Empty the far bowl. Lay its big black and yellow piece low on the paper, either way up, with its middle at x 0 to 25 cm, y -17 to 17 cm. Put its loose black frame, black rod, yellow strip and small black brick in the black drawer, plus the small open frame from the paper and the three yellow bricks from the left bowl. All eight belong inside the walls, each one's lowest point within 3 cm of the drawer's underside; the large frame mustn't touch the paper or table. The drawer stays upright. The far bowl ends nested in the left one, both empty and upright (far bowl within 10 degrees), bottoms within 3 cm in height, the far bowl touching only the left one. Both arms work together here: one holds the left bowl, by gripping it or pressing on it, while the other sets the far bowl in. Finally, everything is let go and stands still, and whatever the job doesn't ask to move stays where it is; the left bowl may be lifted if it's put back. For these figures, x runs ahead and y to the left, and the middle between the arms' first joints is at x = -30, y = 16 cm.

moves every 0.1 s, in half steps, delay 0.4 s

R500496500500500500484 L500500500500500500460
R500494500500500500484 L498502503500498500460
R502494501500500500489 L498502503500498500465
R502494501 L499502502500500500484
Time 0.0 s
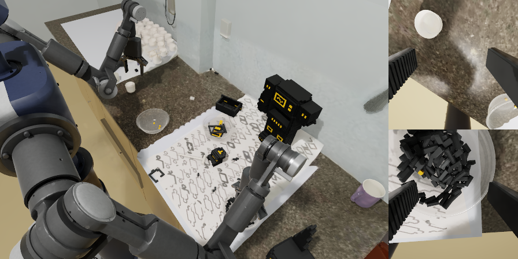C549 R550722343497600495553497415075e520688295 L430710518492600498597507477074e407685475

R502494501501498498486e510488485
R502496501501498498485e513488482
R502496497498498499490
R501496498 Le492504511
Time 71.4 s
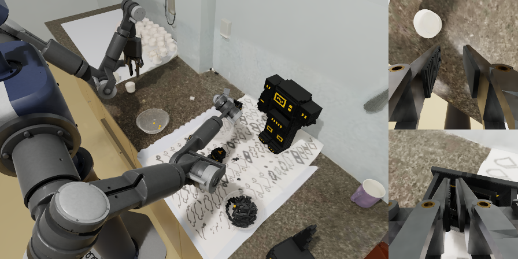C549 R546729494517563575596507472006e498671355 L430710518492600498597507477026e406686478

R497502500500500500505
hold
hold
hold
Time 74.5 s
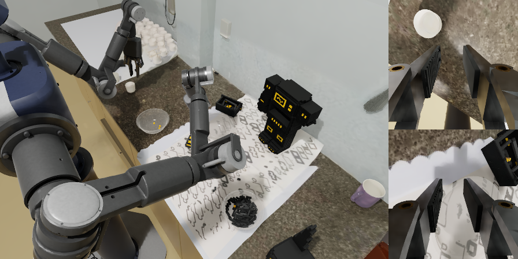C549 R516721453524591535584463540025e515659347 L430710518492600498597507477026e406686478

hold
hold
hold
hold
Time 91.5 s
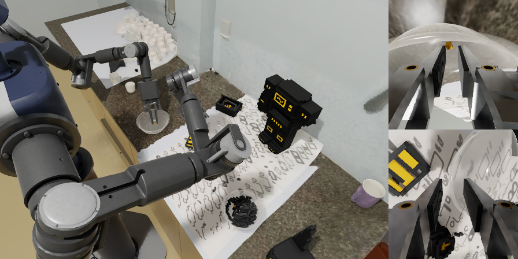C549 R517722439534591523575459551025e519654345 L459738462512588454597500524014e373688510

L500500500500498500495
L500500500500500500495
L500500500500500500495
L498500499500500500495
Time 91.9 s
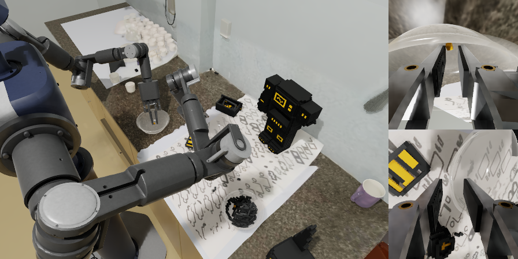C549 R517722439534591523575459551025e519654345 L459739462512588454597500524013e373688510

L500500500500500500495
L500500500500500500495
L500500500500500500495
L500488500500500500508
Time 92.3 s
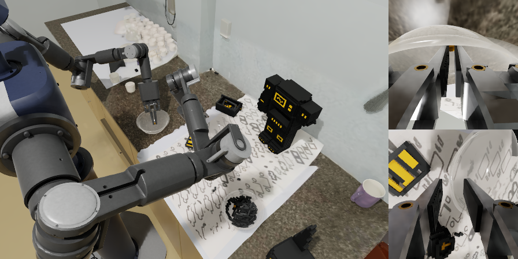C549 R517722439534591523575459551025e519654345 L459739462512588454597500524006e373689510

L500476500
L502484501
L502484501e504484512
L500476500e506482516
L500484503
L502482501
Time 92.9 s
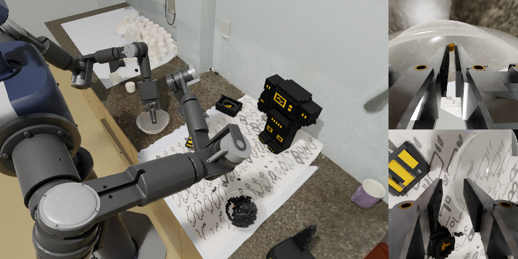C549 R517722439534591523575459551025e519654345 L459738461511588454597500524006e373688510

L500476500
L502482501
L502482501
L502476501
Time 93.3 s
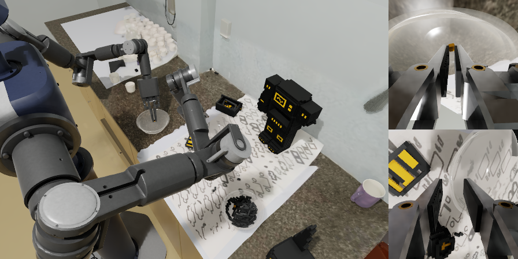C549 R517722439534591523575459551025e519654345 L459733461511588454597500524006e374685512

L502482501
L502482501e504484512
L500476500e506480516
L499484504
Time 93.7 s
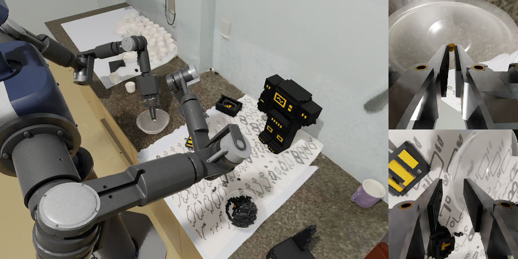C549 R517722439534591523575459551025e519654345 L459730461511588454597500524006e375684513

L500482503
L502474501
L502482501
L502496501
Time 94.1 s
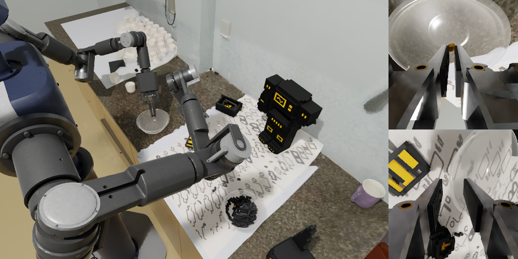C549 R517722439534591523575459551025e519654345 L459725461512588454597500524006e376681515

hold
hold
L509498501498498499500e504498498
L532498503497494498500e512498496
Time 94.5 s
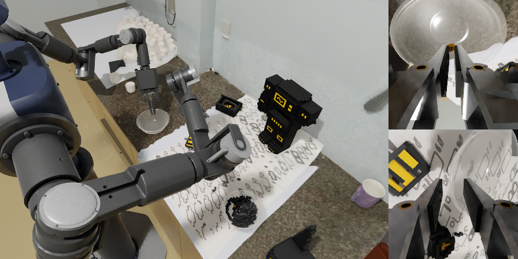C549 R517722439534591523575459551025e519654345 L459722461511588454597500524006e377680516

L561496506493488495500e522494493
L591494510490482493500e530492489
L614492518488476489500e537490485
L633492527486472488500e541488483
L641490532485470487500e549484478
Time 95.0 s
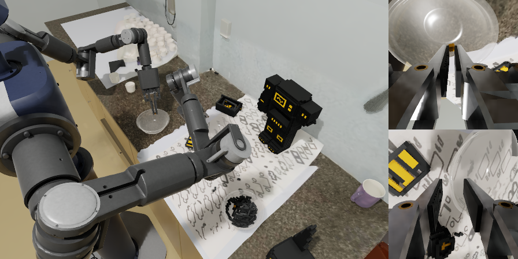C549 R517722439534591523575459551025e519654345 L463722462514587453596499527006e379679515

L647492541485468487500e553482476
L645492547488468486500e554478474
L640494551489468488500e555476473
L629500553489468488500e554474472
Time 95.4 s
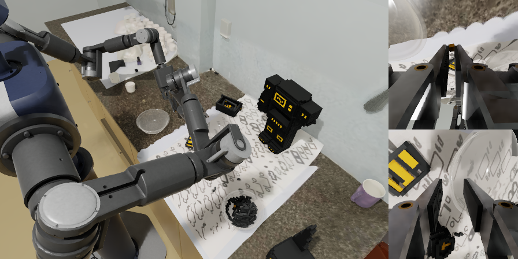C549 R517722439534591523575459551025e519654345 L489721466530581449589495545006e386677512

L616504554490468490500e548474473
L598508551491472492500e548472473
L583510546493476493500e543474474
L565514540496478495500e536478476
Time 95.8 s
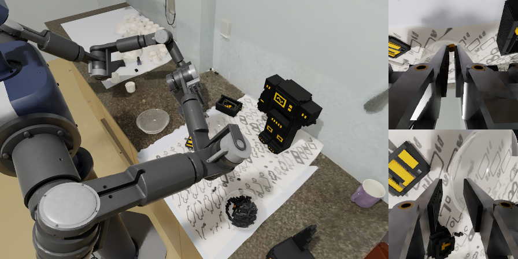C549 R517722439534591523575459551025e519654345 L523720479553570453572491569006e399672506

L548512529498484496500e528482481
L533508518498488499500e523484484
L519506511498492499500e514490490
L508500503e505496496
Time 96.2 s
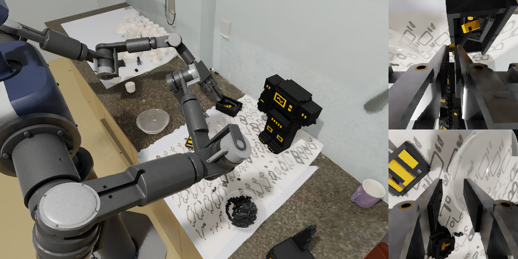C549 R517722439534591523575459551025e519654345 L540722489564565460558491581006e406668502

hold
hold
hold
hold
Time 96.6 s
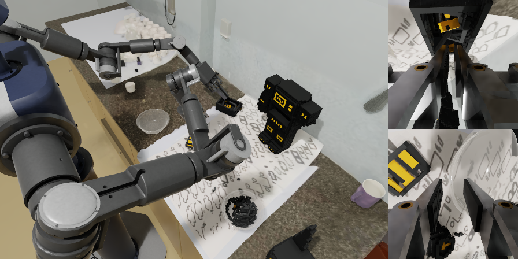C549 R517722439534591523575459551025e519654345 L546723493568564465552491585006e410665499

L503510495497500498500
L507520490492500494500
L505518489492500497500
L502520497
L501524498
L501518498
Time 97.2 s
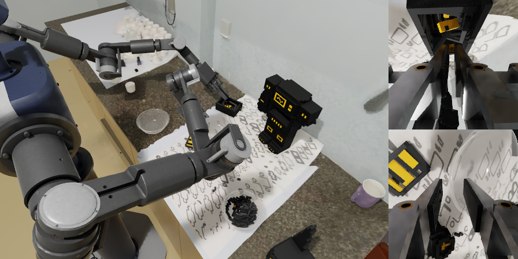C549 R517722439534591523575459551025e519654345 L547724492570562464552491585006e410665498

L498516499
L500518500
L500512500500500500514
L500502497500500500509
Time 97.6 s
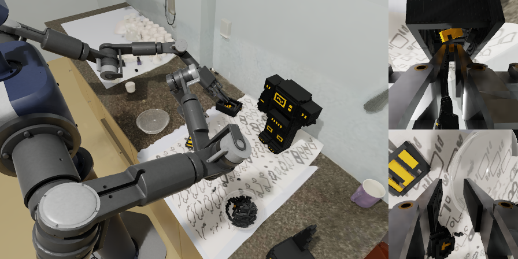C549 R517722439534591523575459551025e519654345 L548729492570561463552493585006e412665496

L501500498500500500505
hold
hold
hold
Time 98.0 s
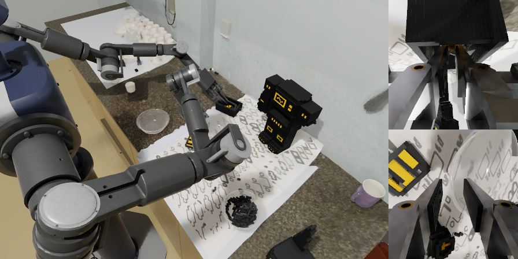C549 R517722439534591523575459551025e519654345 L548731492570561462552493585014e413664495

L493490503
L487480505
L490486508
L495488504e487498518
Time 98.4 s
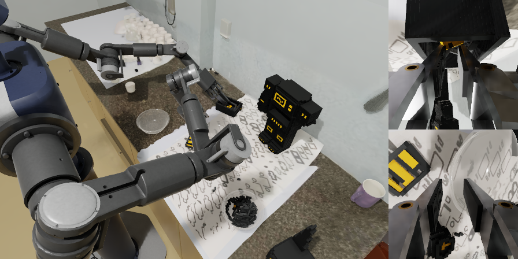C549 R517722439534591523575459551025e519654345 L548732491570561462552493585014e413664496

L499478502e491494520
L497484505
L499480504500500500512
L500474500500500500512
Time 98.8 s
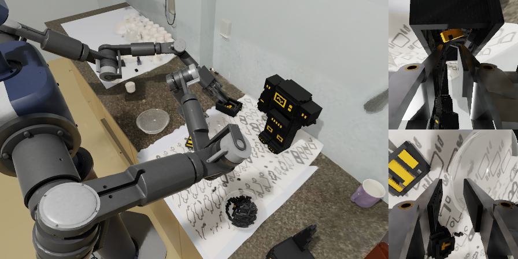C549 R517722439534591523575459551025e519654345 L546728491570560462552494585014e410666498

L500480500501500498509
L499494502
hold
hold
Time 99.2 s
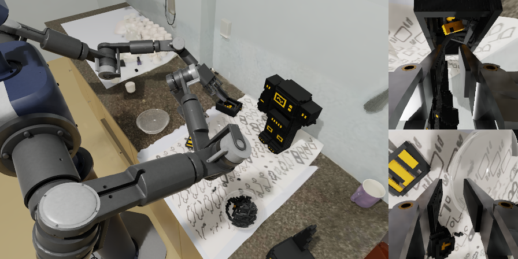C549 R517722439534591523575459551025e519654345 L546724492570560462551494586019e409666500

hold
Le502498501
L493502500503504500500e499498502
L486502500507510497500e494502505
